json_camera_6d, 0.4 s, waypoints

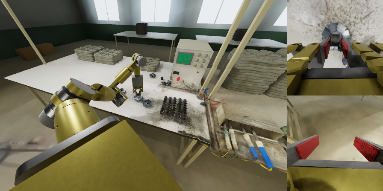R 711 731 588, 59 19 79, 62 51 -59, 83. L -52 -6 926, 0 76 64, 98 -12 14, 26. Base. Head 50 40. Camera 651, 1 -77 -64
{"right": {"position": [0.711, 0.731, 0.588], "rotation": [0.515, -0.839, -0.179, 0.625, 0.510, -0.592], "gripper": 0.083}, "left": {"position": [-0.052, -0.006, 0.926], "rotation": [-0.188, -0.633, 0.751, 0.982, -0.122, 0.143], "gripper": 0.026}, "base": [0.000, 0.000, 0.000], "head": [0.872, 0.699]}

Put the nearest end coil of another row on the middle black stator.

{"right": {"position": [0.711, 0.731, 0.588], "rotation": [0.514, -0.839, -0.178, 0.625, 0.509, -0.592], "gripper": 0.083}, "left": {"position": [-0.052, 0.002, 0.932], "rotation": [-0.186, -0.633, 0.751, 0.982, -0.116, 0.146], "gripper": 0.041}, "base": [0.000, 0.000, -0.001], "head": [0.869, 0.699]}
